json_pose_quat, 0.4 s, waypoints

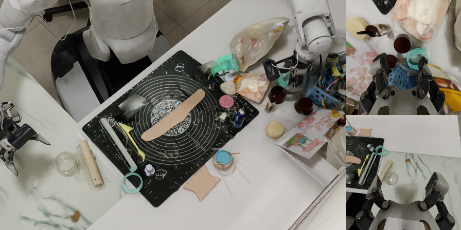R 355 -451 204, 75 30 -59, 38 -92 1, 120. L 420 426 83, 1 -19 -98, -95 31 -6, 78. Camera 952 -301 1424, -40 21 -89, 46 89 0
{"right": {"position": [0.355, -0.451, 0.204], "rotation": [0.085, -0.873, -0.176, -0.447], "gripper": 0.120}, "left": {"position": [0.420, 0.426, 0.083], "rotation": [0.053, 0.584, -0.806, 0.079], "gripper": 0.078}}

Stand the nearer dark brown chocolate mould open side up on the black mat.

{"left": {"position": [0.419, 0.413, 0.028], "rotation": [0.049, 0.592, -0.800, 0.081], "gripper": 0.077}}
